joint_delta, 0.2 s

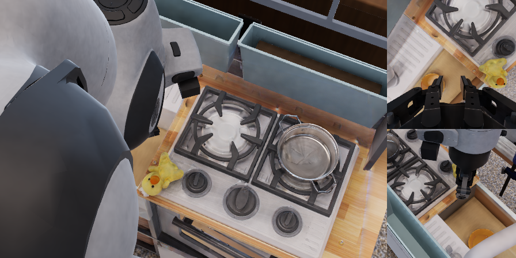R joints 17 -15 -5 -174 -4 165 20, 317 75 84, 10 3 -99, -76 -65 -10, 28. Camera -10 -157 859, 39 18 -90, 41 -91 0

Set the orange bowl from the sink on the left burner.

R547560502501505561459500
